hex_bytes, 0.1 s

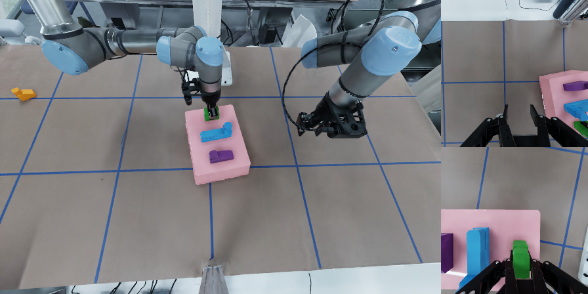R -10 658 458, 1 100 0, -22 1 98, 32. L 315 516 299, -1 100 0, -100 -1 -4, 54. Camera 789, 4 91 42, 100 -5 0

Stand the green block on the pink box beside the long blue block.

800800800800800800611800800800800800800617
